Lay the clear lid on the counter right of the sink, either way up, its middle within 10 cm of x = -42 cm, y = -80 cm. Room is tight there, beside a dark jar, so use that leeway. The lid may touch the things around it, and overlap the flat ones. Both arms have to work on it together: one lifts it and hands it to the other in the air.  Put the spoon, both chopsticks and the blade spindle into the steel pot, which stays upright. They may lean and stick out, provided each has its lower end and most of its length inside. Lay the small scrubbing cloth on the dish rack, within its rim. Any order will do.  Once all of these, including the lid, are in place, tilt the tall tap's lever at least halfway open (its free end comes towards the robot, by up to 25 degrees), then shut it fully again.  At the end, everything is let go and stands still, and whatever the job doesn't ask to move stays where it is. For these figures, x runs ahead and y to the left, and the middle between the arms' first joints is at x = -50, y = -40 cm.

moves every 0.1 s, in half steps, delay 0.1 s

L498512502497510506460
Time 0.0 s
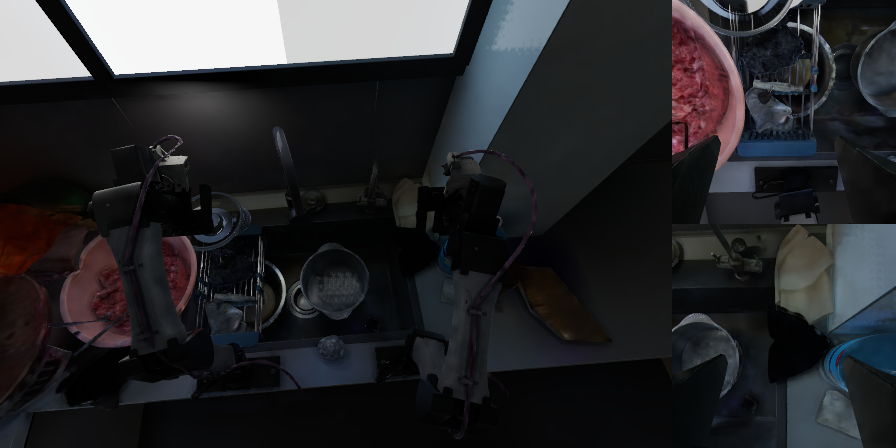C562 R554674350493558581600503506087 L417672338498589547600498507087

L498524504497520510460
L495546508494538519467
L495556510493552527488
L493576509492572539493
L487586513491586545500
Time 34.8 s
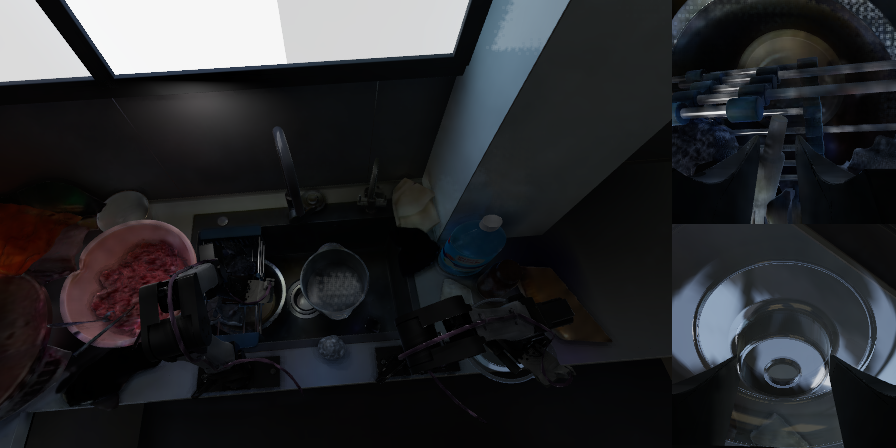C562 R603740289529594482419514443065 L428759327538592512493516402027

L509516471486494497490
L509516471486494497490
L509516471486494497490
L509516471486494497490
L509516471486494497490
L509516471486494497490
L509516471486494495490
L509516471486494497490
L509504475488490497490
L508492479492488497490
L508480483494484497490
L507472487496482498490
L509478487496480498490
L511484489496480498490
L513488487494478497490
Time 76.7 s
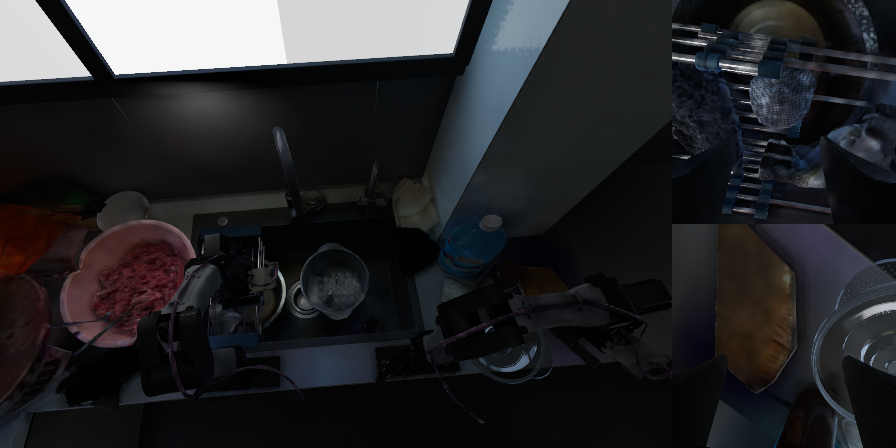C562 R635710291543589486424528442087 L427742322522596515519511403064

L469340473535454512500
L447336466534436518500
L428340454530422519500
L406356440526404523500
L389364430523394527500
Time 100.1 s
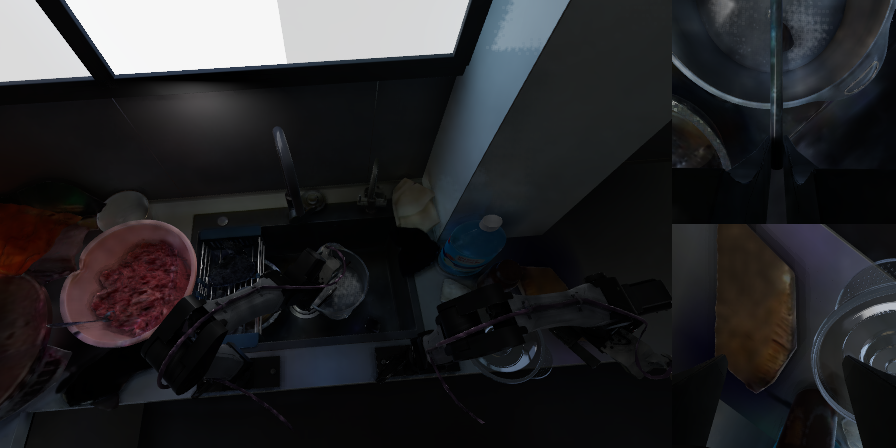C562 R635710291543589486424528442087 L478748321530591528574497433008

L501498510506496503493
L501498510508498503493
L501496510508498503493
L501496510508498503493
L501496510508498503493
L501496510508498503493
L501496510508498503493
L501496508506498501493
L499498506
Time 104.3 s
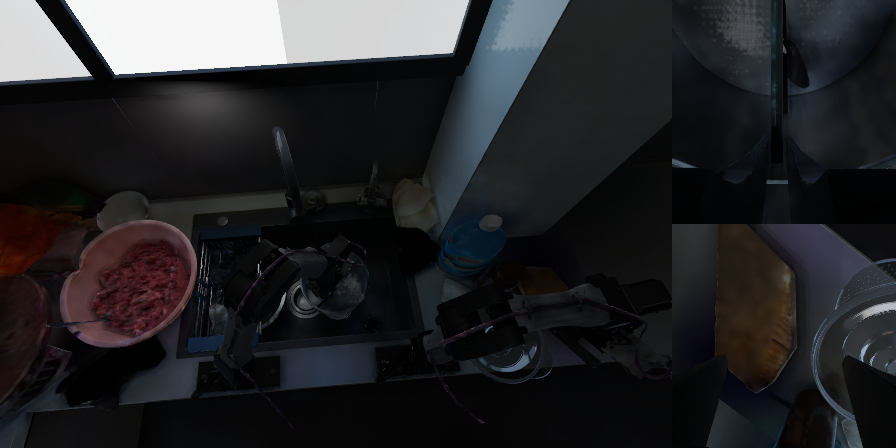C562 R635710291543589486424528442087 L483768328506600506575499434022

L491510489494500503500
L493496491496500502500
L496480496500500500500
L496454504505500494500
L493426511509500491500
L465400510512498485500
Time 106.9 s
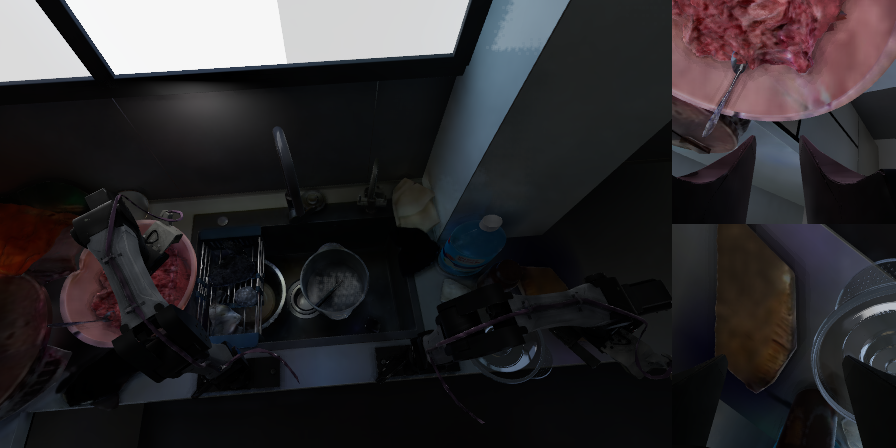C562 R635710291543589486424528442087 L375694311473596492584519449032

L337484463466546496500
L344500453465546492500
L353512448465544488500
L381526447467538485500
L403536452474532481500
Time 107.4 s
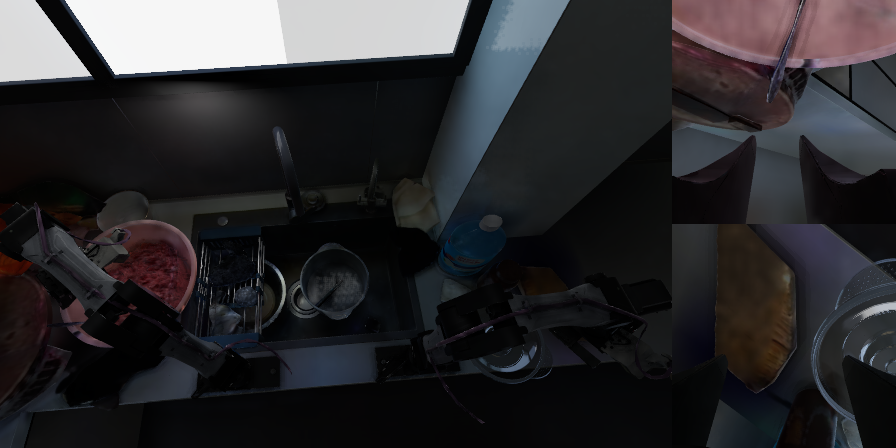C562 R635710291543589486424528442087 L342692302470593480573509432032

L438542463480524480500
L461542474486516482500
L481530486491510487500
L491520493495506491500
L493512493497504494500
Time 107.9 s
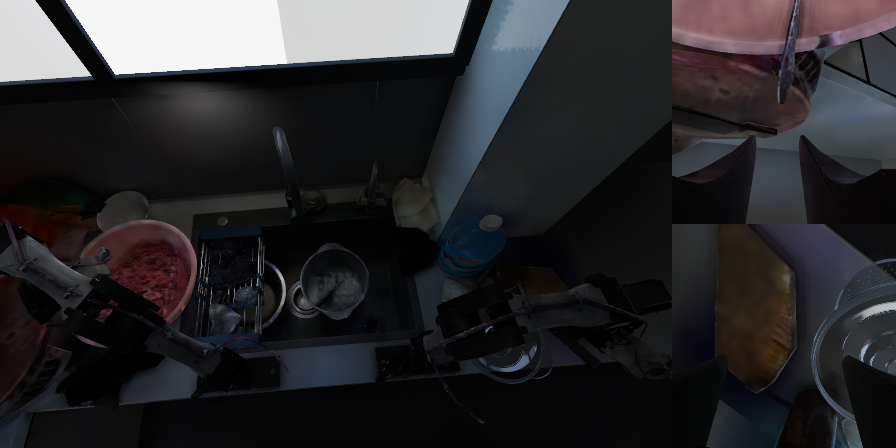C562 R635710291543589486424528442087 L332697297476593474566496425032

L495512493497504494500
L495512493497502494500
L497514494497502494500
L497514492497502494500
L499514492497502494500
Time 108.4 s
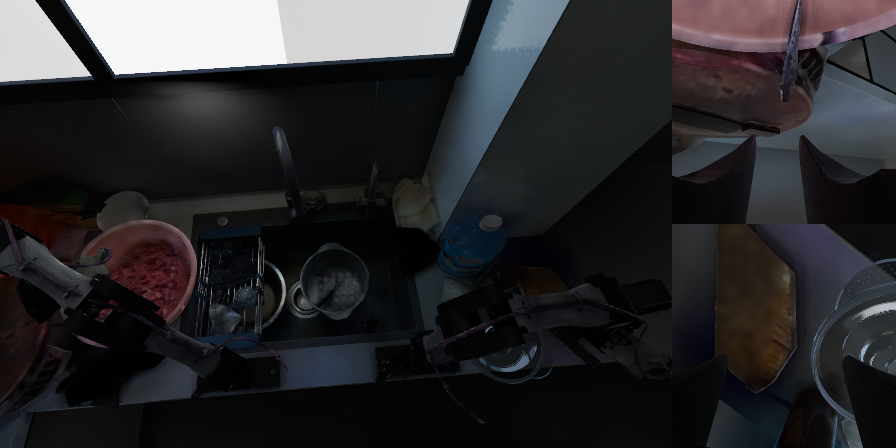C562 R635710291543589486424528442087 L331697297475593474565496424032

L499514492497502494500
L499514492497500494500
L499514492497500494500
L499514492497500494500
L499514492497502494500
L494536485497494488500
L492558479498488484500
L492570477496486479500
L498570478498488478500
L502560482500490480500
L506552485500490482500
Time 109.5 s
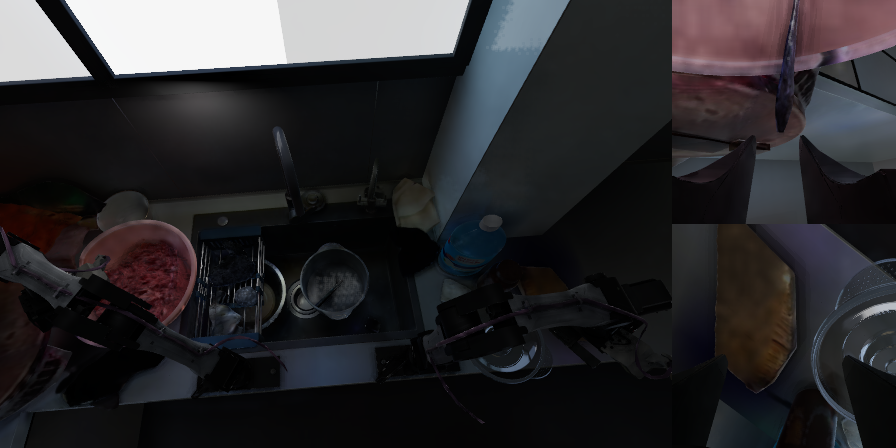C562 R635710291543589486424528442087 L328706293484594470569489428032

L507544489502492484500
L509540493501494486500
L509530495503496488500
L510524497503496490500
L508514501503498494500
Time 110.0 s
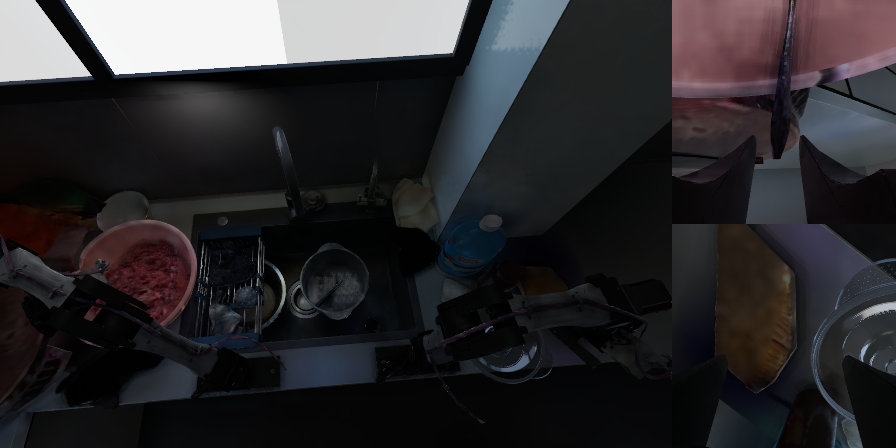C562 R635710291543589486424528442087 L328710291489594468570485430032

L508504503504498496500
L508504501
L508504501
L508506501
L508506503
L508504503
L508506501
L508504501
L508504503
L508506503
L508506503
L508504503
L508506501
L508504501
L514510505507496495500
L517514510509494493500
L517514510509494493500
L515514508507496493500
L510508503503500494500
L504502498500502496500
L504502498
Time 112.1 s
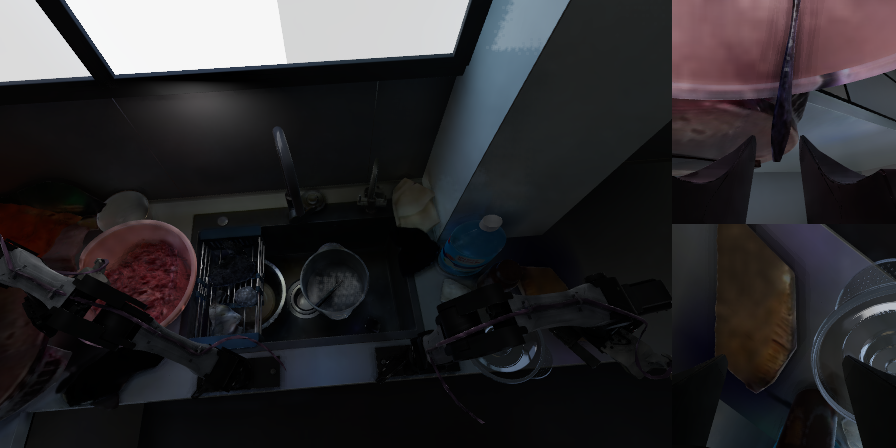C562 R635710291543589486424528442087 L328711291489595470572486431032

L504502498
L506504501
L506504499
L506504499
L506504499
L506504499
L506502499
L506502499
L504502498
L504502498
L504502498
L504502498
L508504501
L510506503
L512506505
L514508505
L514508505
L514506503
L512504503
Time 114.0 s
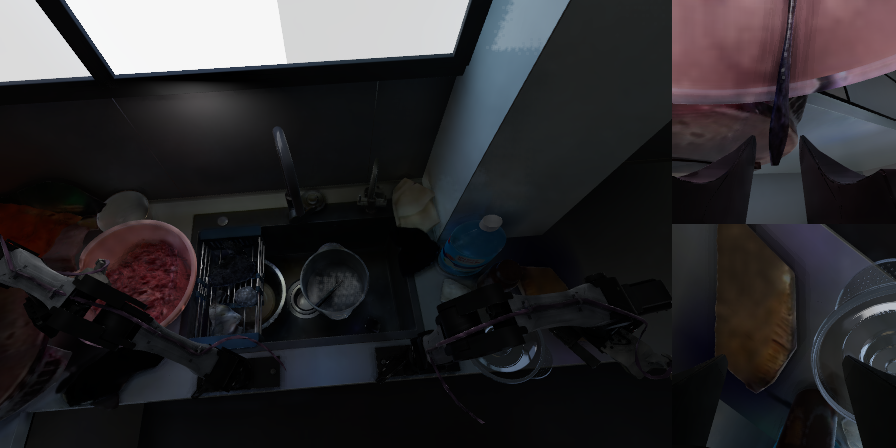C562 R635710291543589486424528442087 L329711291490595469571485431032

L510502503
L510502503
L510502503
L510502503
L510502503
L510502503
L510502505
L510502505
L510502505
L510502503
L510502503500502500467
L508500503500502500467
L508496503502502500486
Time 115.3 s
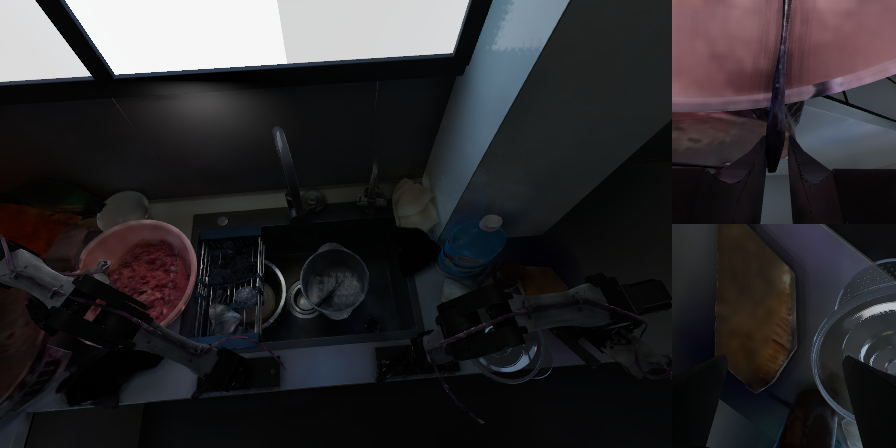C562 R635710291543589486424528442087 L330712291492595469571483431013

L508496505502500500489
L508496505502500500489
L506496505502500500489
L500482502503502506490
L494468499505504511490
L493442493506508519490
L489418491507510527490
L524402497520490536490
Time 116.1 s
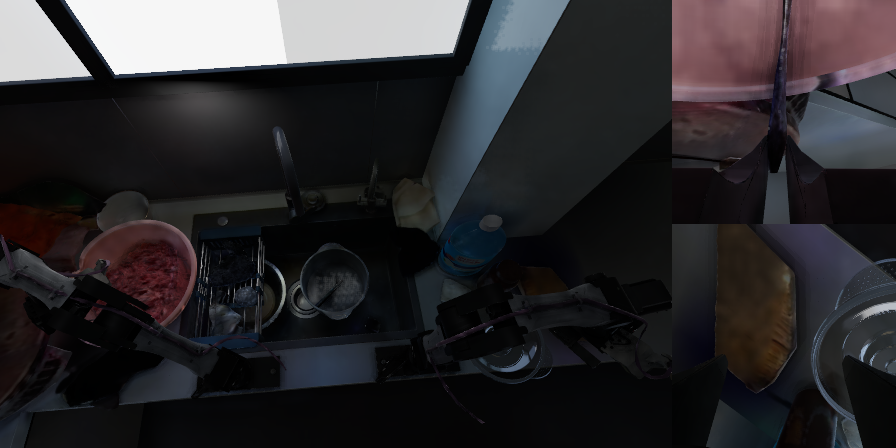C562 R635710291543589486424528442087 L328709291487595471570488430012

L558404500534470540490
L600418508552450540490
L621432519568438537490
L646458542580438526490
L659478555585442517490
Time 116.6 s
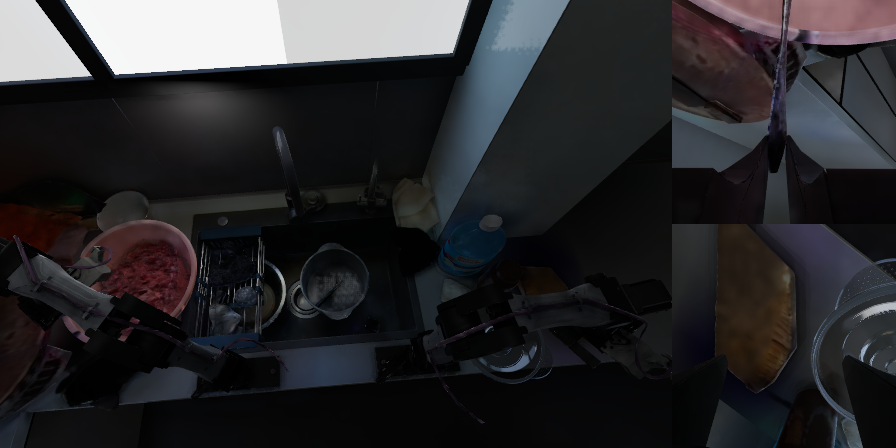C562 R635710291543589486424528442087 L342691291464593489581526448012

L666504568580456500490
L665520574573470490490
L663536575563486478490
L663544574555496472490
L659552571546508469490
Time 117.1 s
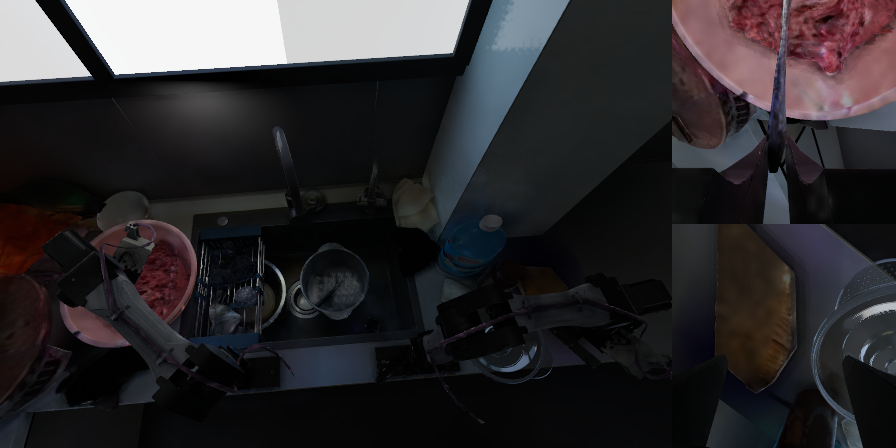C562 R635710291543589486424528442087 L375691303461589523587544478012

L657558571540516468490
L654568566530522467490
L653576560522526466490
L652582550515532467490
L652586542511534471490
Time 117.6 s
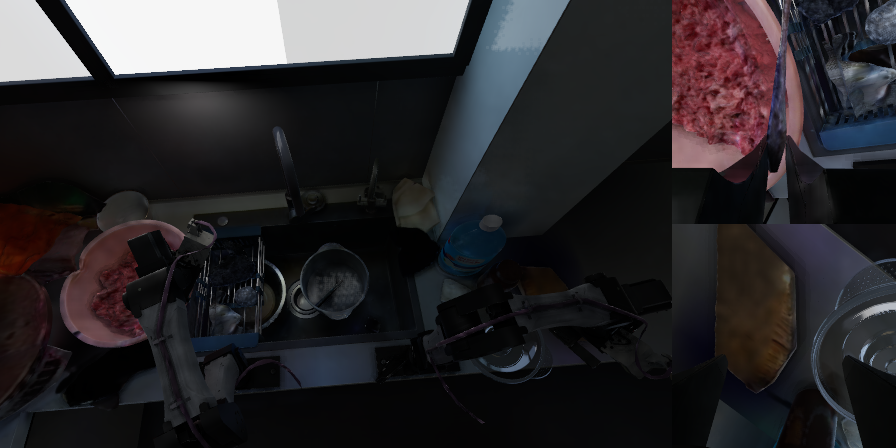C562 R635710291543589486424528442087 L406704317483586547588535467012

L649588536507536475490
L645590533503536476490
L640594531498534480490
L638598531496534483490
L632606524491532489490
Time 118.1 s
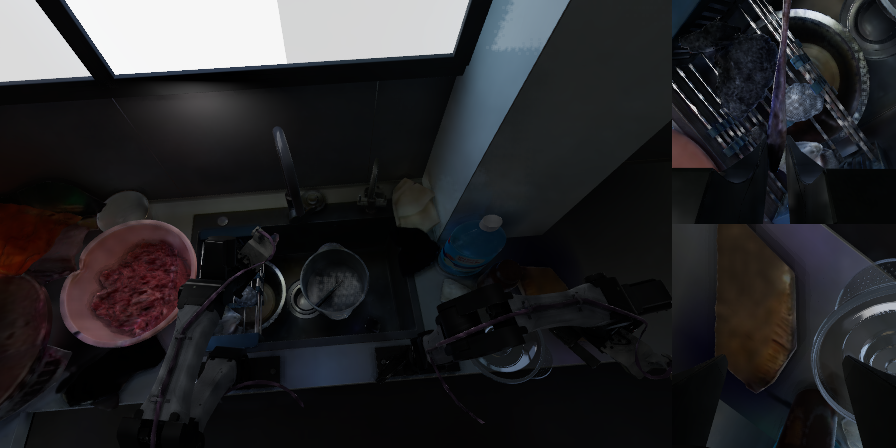C562 R635710291543589486424528442087 L437721328511583555576528442012

L627610519490530495490
L616612508488524501490
L607612499485522505490
L581602490485514510490
L564592489484510514490
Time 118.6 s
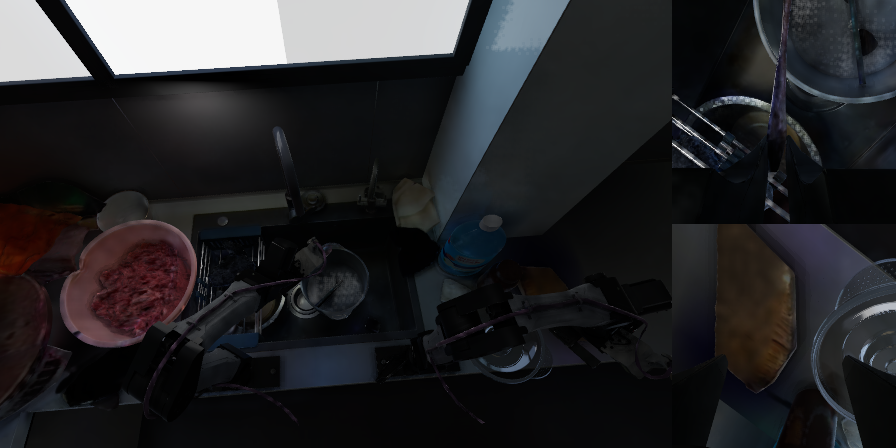C562 R635710291543589486424528442087 L466742334528584546559522423012

L537566494486502517490
L523542506492498515490
L518508522501496506490
L514496522506496503490
L510492517506496501490
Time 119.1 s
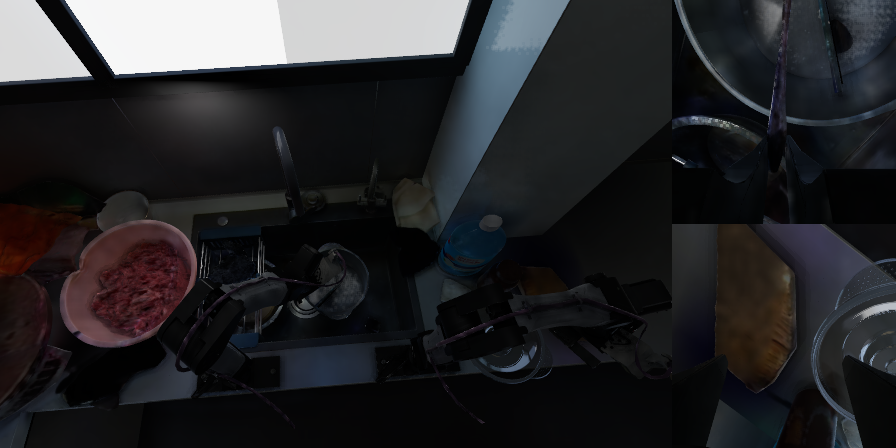C562 R635710291543589486424528442087 L471754331522591536553520418012

L510494515
L510494515
L511494513
L511494513
L511494513
L511494513
L511494513
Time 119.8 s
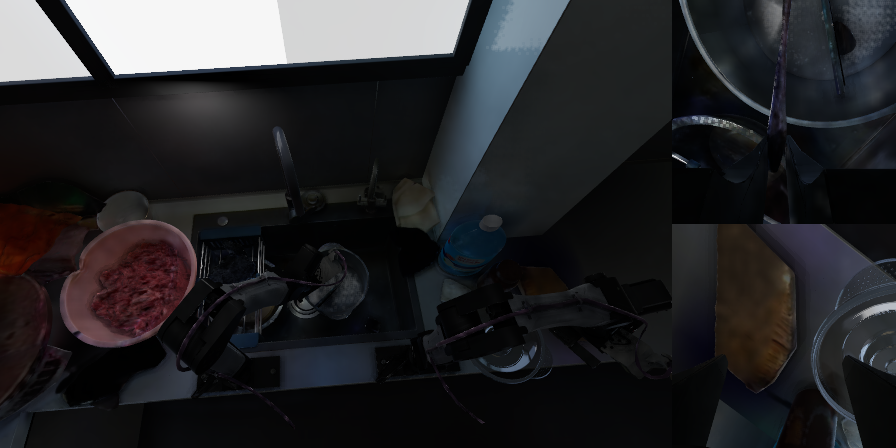C562 R635710291543589486424528442087 L471754332521591536554520418012

L507496511
L503498506
hold
hold
hold
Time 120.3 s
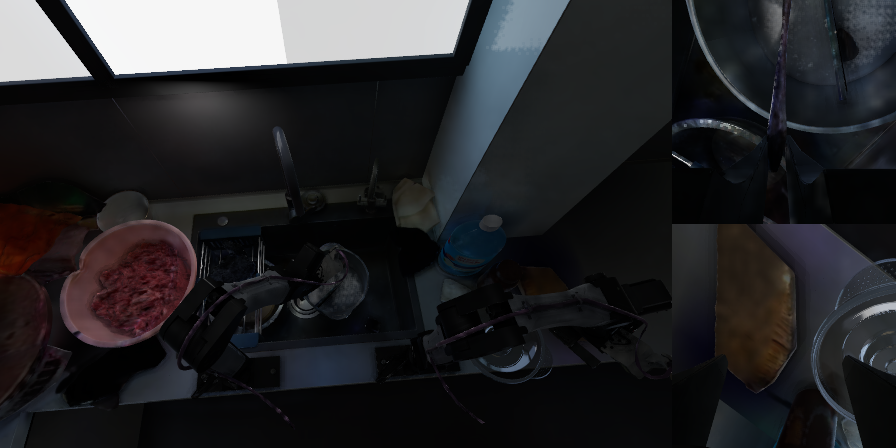C562 R635710291543589486424528442087 L472754333521590538555521419012

L506512505495500506490
L511526507491500513490
L513552507484498522490
L512568505481498532490
L510570505482498534490
L509562509485498533490
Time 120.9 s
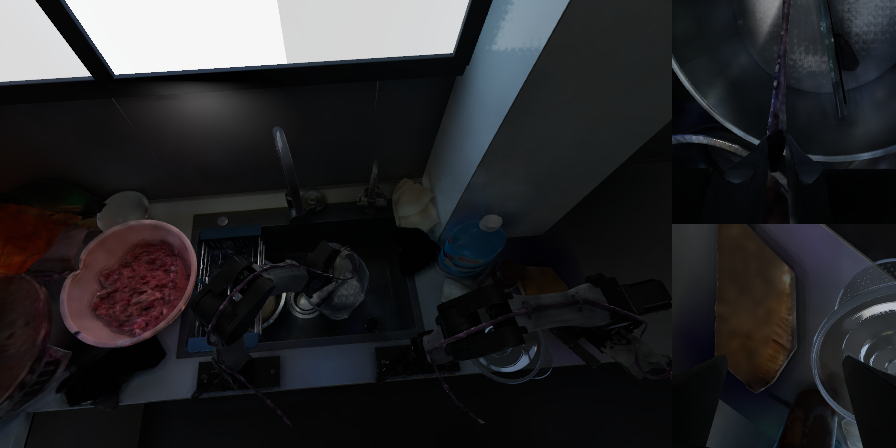C562 R635710291543589486424528442087 L476763335509595529551520417012

L505548509489498527490
L503542508492498523490
L498534502494498519490
L496530500494500517490
L492516497497500512490
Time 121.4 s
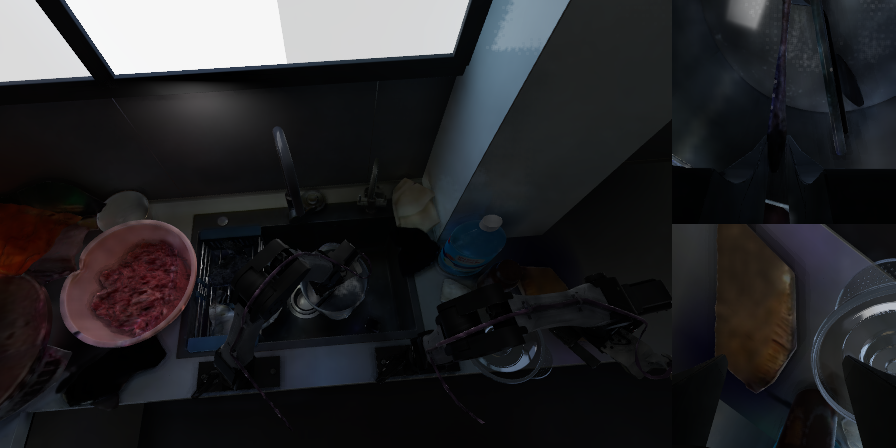C562 R635710291543589486424528442087 L479773337494597522548522415012

L490508497499498508490
L488502495
L488502495
L491502493
L491502493
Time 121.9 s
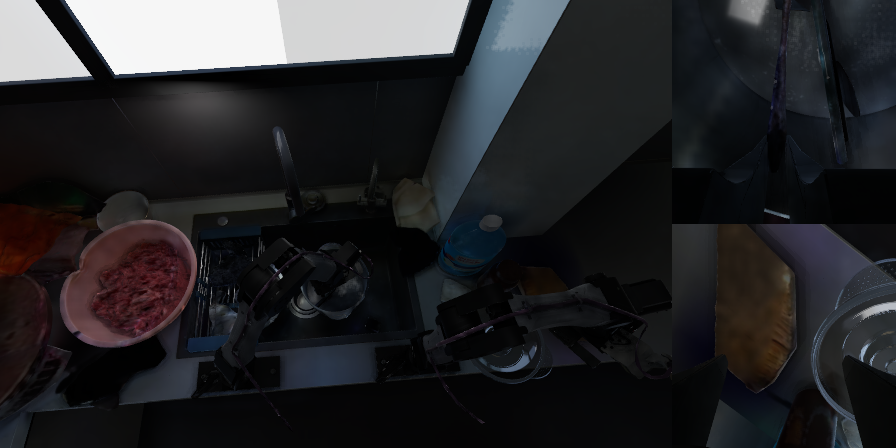C562 R635710291543589486424528442087 L479774337491597522548523415012

L491502493
L491504493
L491504493
L491504493
L489504491
L489504493
L491502493
L491502493
L491502493498502504521
L492502495498504504521
L491502493498502504517
L493502493
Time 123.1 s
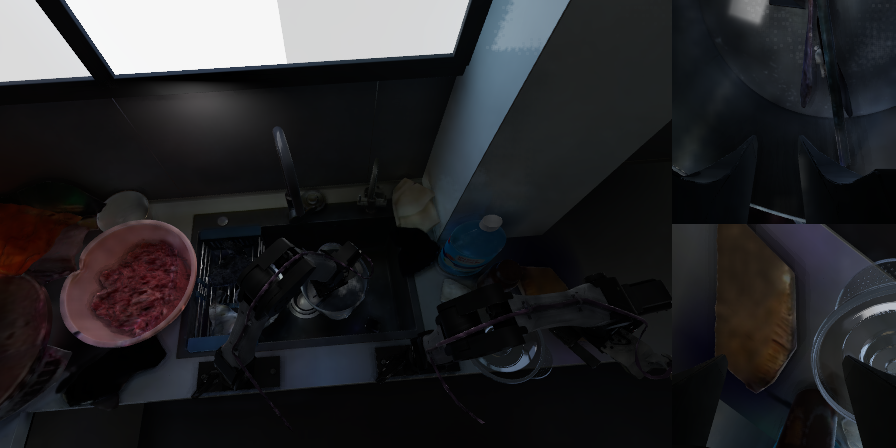C562 R635710291543589486424528442087 L479774337491597522548524415031

L494488495498502502500
L500472496500502500500
L508440501504504496500
L519410508511504489500
L524368523538508484500
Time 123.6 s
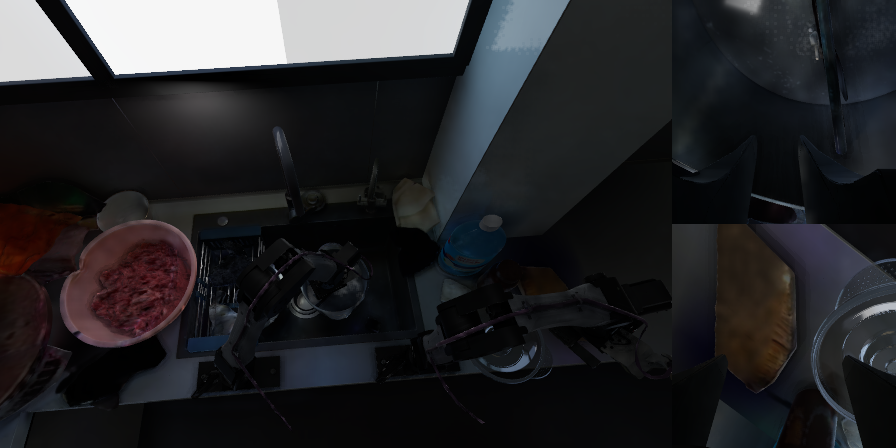C562 R635710291543589486424528442087 L478771335488597520547523414031

L519348530558512482500
L495338528584510483500
L475342530602504487500
L455360527600494490500
L443380528591484494500
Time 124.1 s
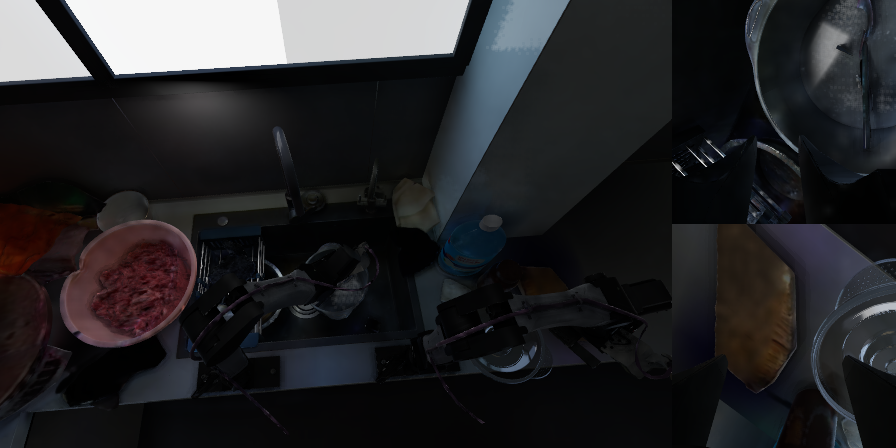C562 R635710291543589486424528442087 L486740343511574566551553432031

L434406531577476496500
L436420532565474495500
L442438532551476497500
L448448535541478496500
L455470544528482501500
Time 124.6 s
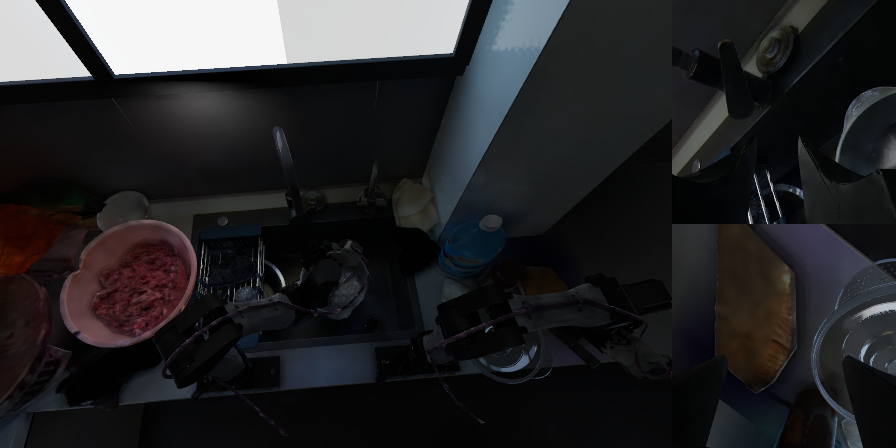C562 R635710291543589486424528442087 L483718353511526596570567474031

L458494552515484506500
L469512547505490513500
L481506542503496510500
L495496530503500506500
L498496518
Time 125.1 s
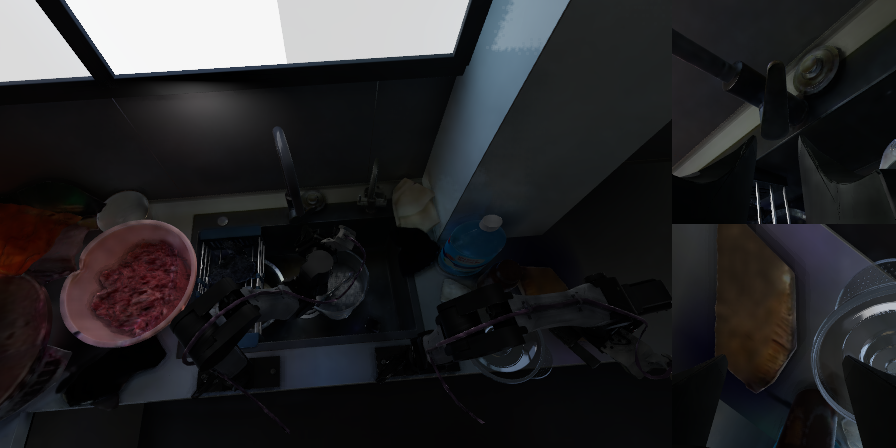C562 R635710291543589486424528442087 L478716362501515599572568489031

L499498508
L499496506
L499496506
L499496506
L499496506
L499496506
L499496506
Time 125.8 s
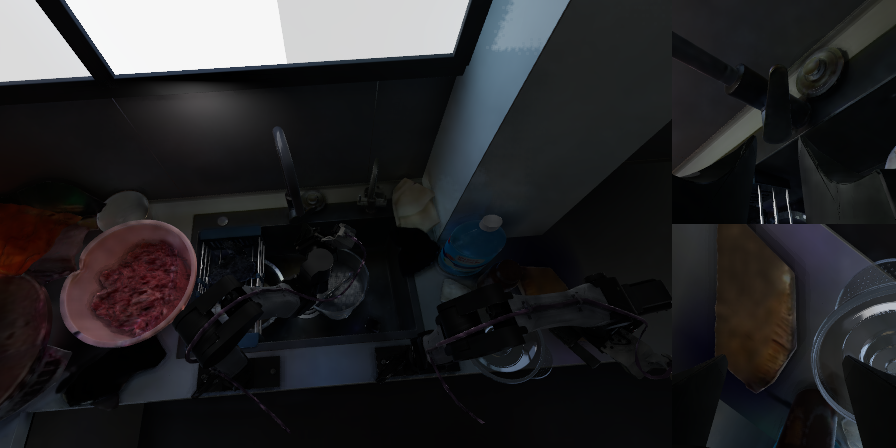C562 R635710291543589486424528442087 L478716363501515599571569489031

L499496506
L500496504
hold
hold
hold
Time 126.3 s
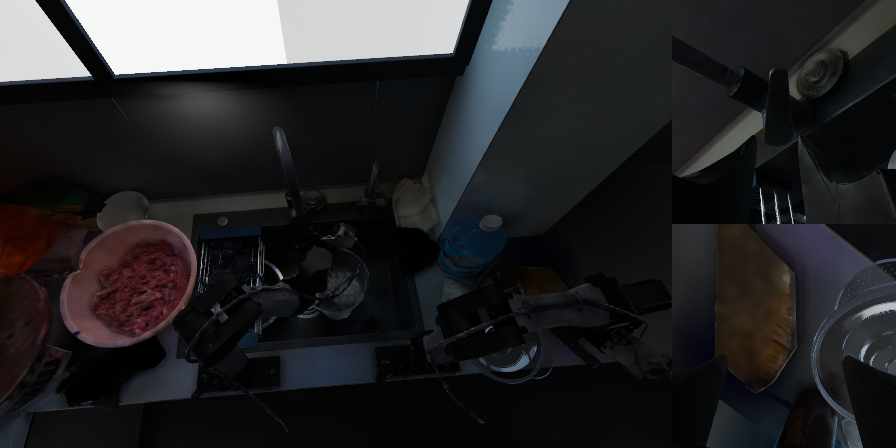C562 R635710291543589486424528442087 L478716363502515599571570488031

hold
L500498516500500498515
L503498532500500498515
L503502549500500500508
L503512553
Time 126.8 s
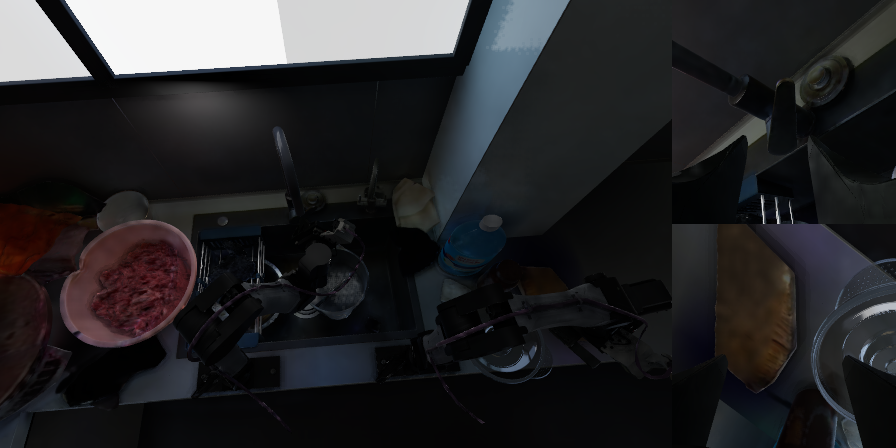C562 R635710291543589486424528442087 L477714367501514599572569490046

L503514547
L506512541
L507510533
L505510527
L505510515
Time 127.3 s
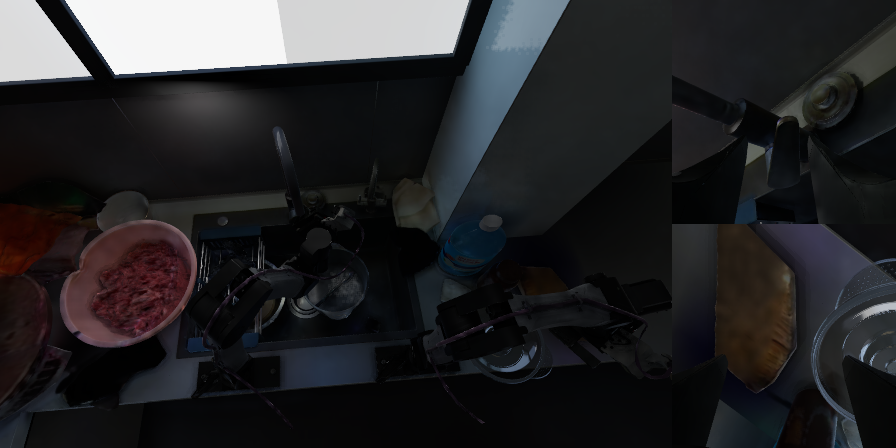C562 R635710291543589486424528442087 L477716376501514599571569490046

L503510506
L504508500
L502508500
L502508500
L502508500
L502508500
L502508500
L502508500
L500508500
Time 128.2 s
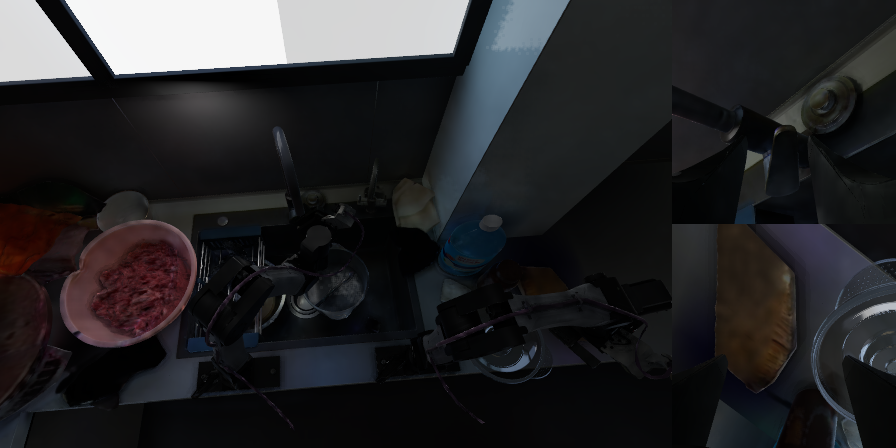C562 R635710291543589486424528442087 L478716378502514599571569489046

L500504500
hold
hold
hold
L500502500500500500464
L500502500500500502464
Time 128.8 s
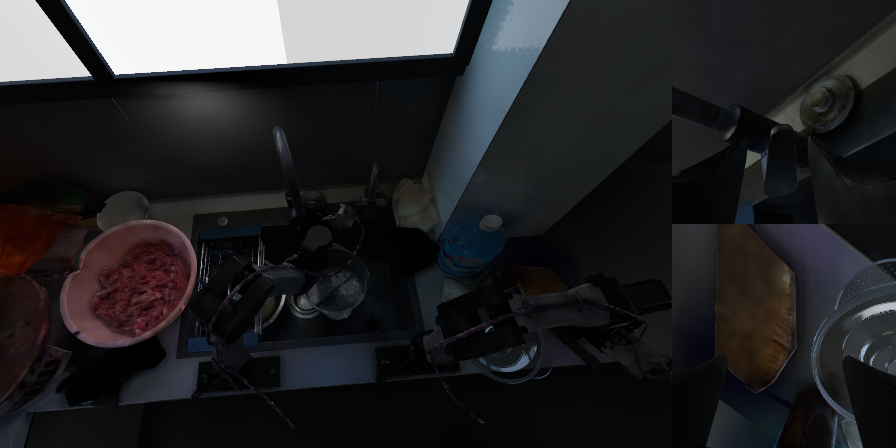C562 R635710291543589486424528442087 L478717378502515599571569488038

L500502500500500500480
L496498500500498500490
L495500491502500500490
L492504483504502500490
L489508473506504501490
L486512464506504501490
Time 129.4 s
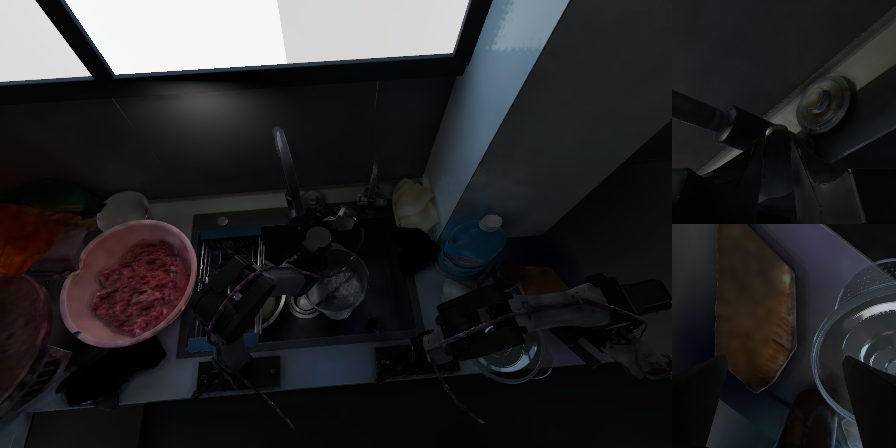C562 R635710291543589486424528442087 L479717377504514599571569487021

L484516462504504500490
L480518462504502502490
L479516466
L479516470502498502490
L479514474
